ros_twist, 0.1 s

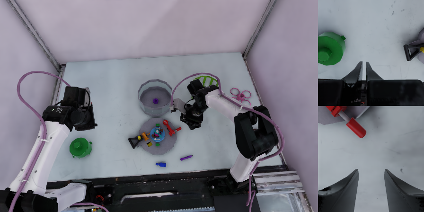R 288 -167 53, -5 37 -93, 96 -23 -14, 36. L 257 271 181, 43 1 -90, 9 -100 3, 2. Camera -91 5 923, 49 -2 -87, -7 -100 -1

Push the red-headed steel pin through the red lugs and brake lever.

right_twist: {linear: {x: -0.001, y: 0.001, z: -0.005}, angular: {x: 0.15, y: -0.04, z: 0.28}}
right_gripper: {position: 0.036}
left_twist: {linear: {x: 0.022, y: -0.074, z: -0.036}, angular: {x: -0.08, y: 0.10, z: 0.34}}
left_gripper: {position: 0.000}
